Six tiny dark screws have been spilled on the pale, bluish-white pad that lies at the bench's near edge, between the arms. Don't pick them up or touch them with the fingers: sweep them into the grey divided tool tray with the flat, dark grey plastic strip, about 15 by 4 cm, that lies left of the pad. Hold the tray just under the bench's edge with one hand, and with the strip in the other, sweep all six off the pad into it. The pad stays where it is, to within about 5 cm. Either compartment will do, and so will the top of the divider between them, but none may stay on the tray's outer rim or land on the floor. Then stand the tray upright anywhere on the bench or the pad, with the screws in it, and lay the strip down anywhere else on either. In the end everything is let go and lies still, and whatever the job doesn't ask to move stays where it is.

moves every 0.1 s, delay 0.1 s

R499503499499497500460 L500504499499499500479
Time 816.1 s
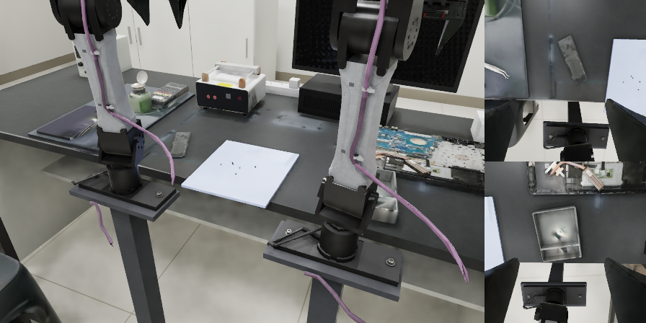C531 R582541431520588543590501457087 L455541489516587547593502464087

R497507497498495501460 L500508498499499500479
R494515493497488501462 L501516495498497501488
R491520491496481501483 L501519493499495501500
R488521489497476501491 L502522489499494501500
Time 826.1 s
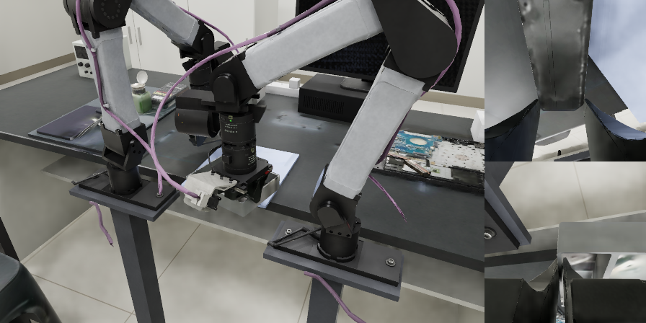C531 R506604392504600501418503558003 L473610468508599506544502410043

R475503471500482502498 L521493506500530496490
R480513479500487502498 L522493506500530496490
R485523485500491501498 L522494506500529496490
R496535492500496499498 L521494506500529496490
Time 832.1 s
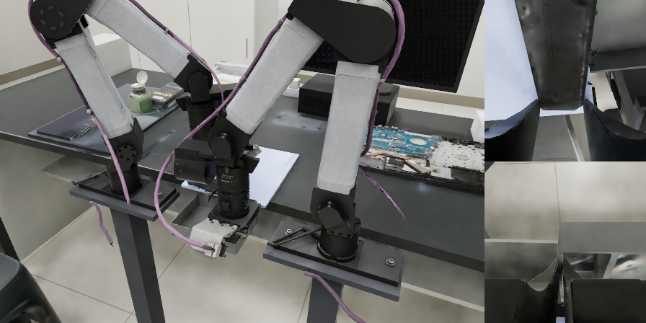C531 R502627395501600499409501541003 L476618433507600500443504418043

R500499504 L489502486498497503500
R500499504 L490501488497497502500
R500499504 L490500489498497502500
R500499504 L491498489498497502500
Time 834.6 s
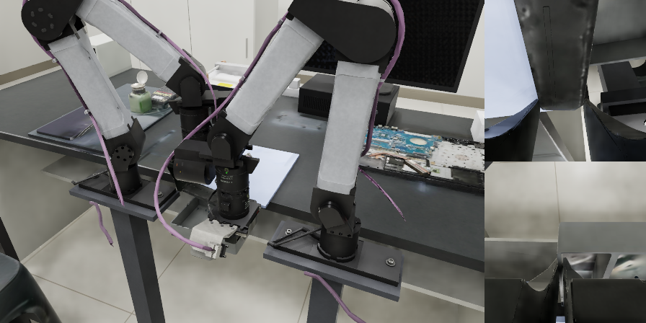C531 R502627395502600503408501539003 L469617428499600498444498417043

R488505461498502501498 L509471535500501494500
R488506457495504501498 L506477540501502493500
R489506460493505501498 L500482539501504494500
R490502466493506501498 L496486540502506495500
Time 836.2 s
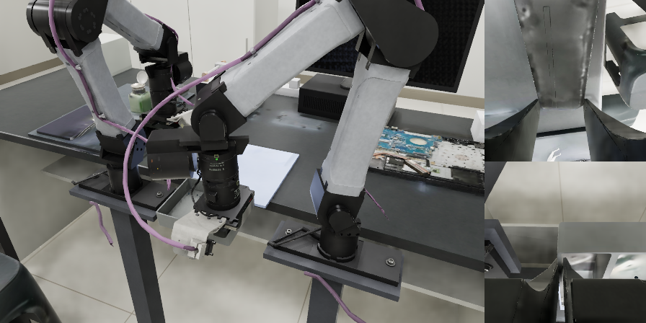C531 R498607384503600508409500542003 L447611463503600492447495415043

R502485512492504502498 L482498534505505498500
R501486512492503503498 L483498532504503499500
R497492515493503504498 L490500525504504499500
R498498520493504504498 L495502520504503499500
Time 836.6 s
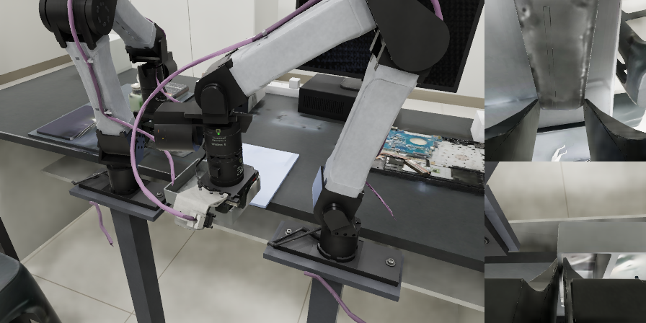C531 R501603392504600508413500549003 L442613469505600492445496417043

R501501525493506503498 L496503516504502500500
R500502527493506503498 L497505512
R499503528493506503498 L497507509
R499504529493506503498 L496510505
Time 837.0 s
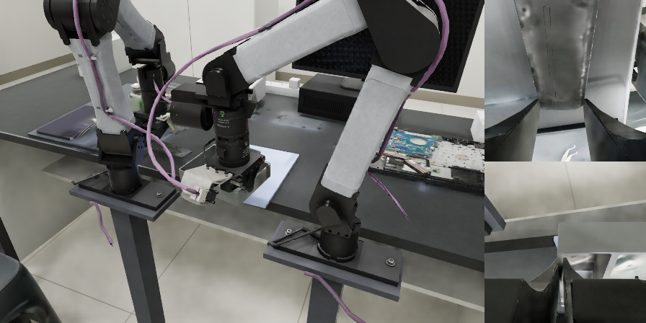C531 R506603405506600506420501560003 L442614472505600496443500418043

R497505531493505504498 L496510502
R494505533494505505498 L496509501
R493506532494505506498 L496508502
R492510527495505506498 L496508502
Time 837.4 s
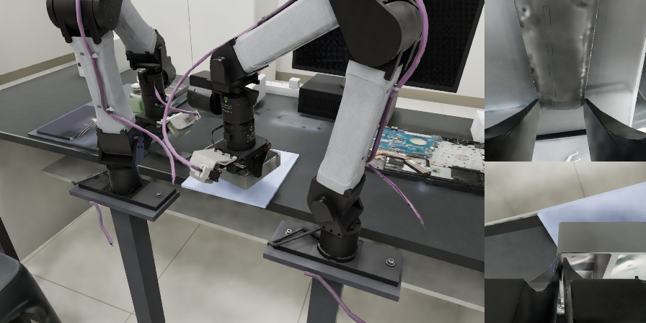C531 R510603417508600505427502568003 L442617472505600496442499418043

R492515524495504506498 L496509501
R489521512495502506498 L496507501
R487525503495500506498 L496506501
R486524494494498506498 L496503503
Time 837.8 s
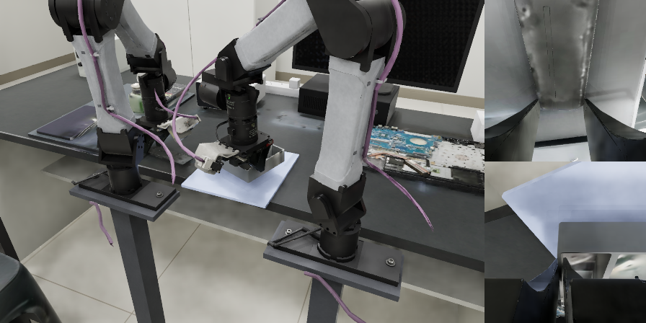C531 R510607428506600507431499573003 L442619472505600495442499418043

R491526488492499504498 L496502503
R494524485491499503498 L496501503
R493520485492499504498 L496501503
R492516485493499504529 L496501502500499501524
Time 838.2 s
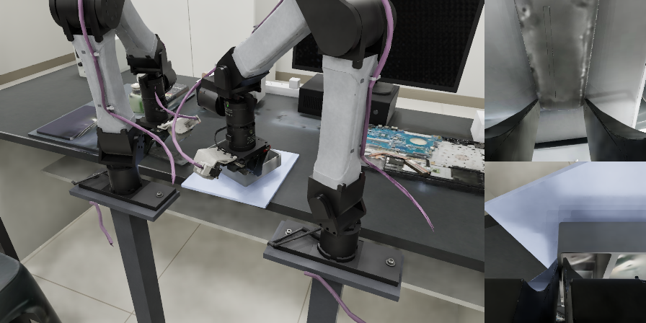C531 R510611428506600506431500572003 L442620472505600495443499418043

R492513485493499504529 L497501502500499501524
R492512485492499504520 L498501502500499500516
R492512485492499504500 L499501502
R492513484492499504500 L499501502
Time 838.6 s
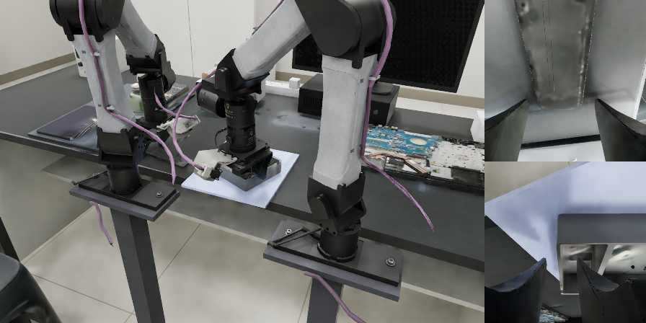C531 R510612429506600507431500572030 L441620472505600495443499418066

R492511486493499504500 L499501501
R492508488493500504500 L499501501
R492498492495500504500 L499495502
R493491494497500504500 L499489502
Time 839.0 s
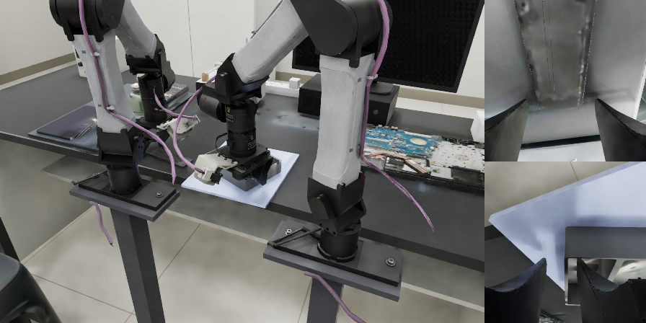C531 R510614426505600502431502572030 L441620472505600495443499418066

R494474498499500503500 L499474503
R493458502501500503500 L500459506
R489446508504500505500 L502448513506500499500
R487443510506500506500 L502445516508500499500
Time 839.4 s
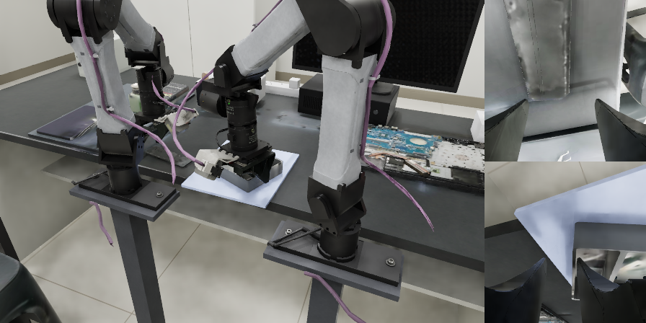C531 R511606424507600496431507572030 L441611470504599490443495418066

R489454508505500505500 L502456513507500499500
R491465507505500505500 L502466511506500499500
R493477505504500504500 L501478508505500500500
R494483504503500504500 L501484508505500500500
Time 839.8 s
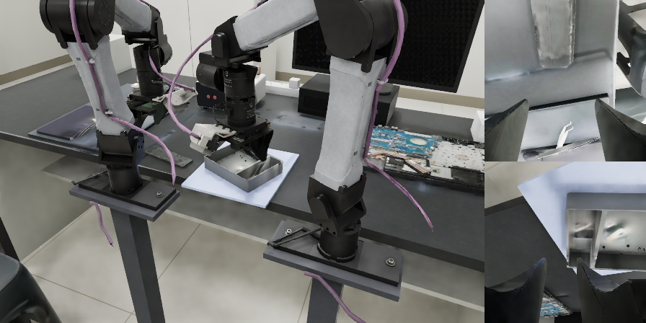C531 R509597425505600498431505572030 L441602472505600493443497418066

R494486504503500504500 L501487507504500500500
R494487504503500504500 L501488507504500500500
R494487504503500503500 L501488507504500500500
R494487504503500503500 L501489506504500500500
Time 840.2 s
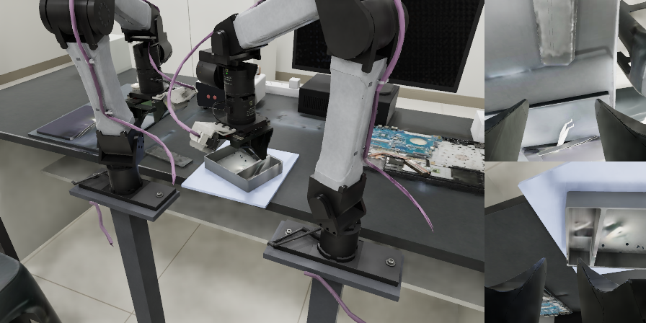C531 R509596425505600498431505572030 L441601472505600493443497418066

R495490503503500503500 L500491505504500500500
R497494501 L500494503
R498498500 L499497501
hold
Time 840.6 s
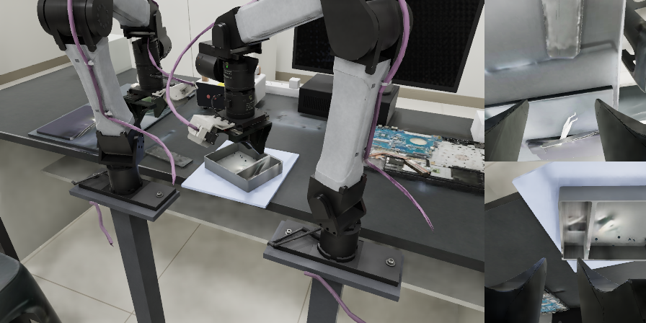C531 R508593426502600501431501572030 L441599474505600497443500418066

hold
hold
hold
hold
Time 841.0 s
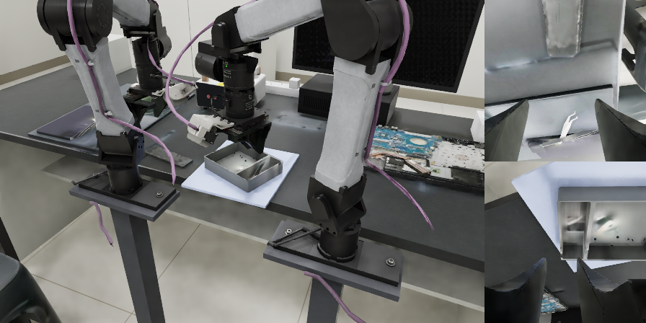C531 R508593426502600501430501572030 L441599474505600497443500418066

hold
hold
hold
hold
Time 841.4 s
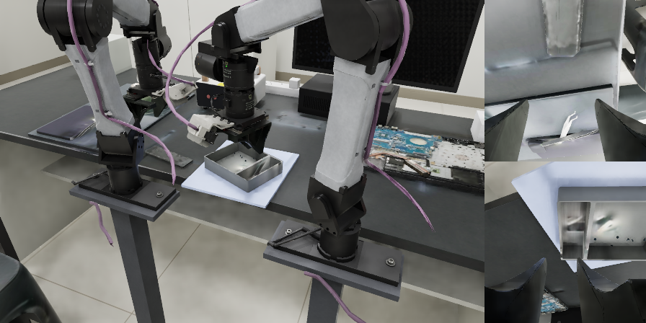C531 R508593426502600501430501572030 L441599474505600497443500418066

hold
hold
hold
hold
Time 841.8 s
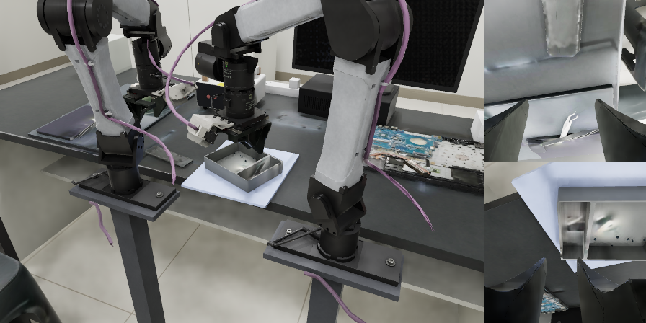C531 R508593426502600501431501572030 L441599474505600497443500418066

done
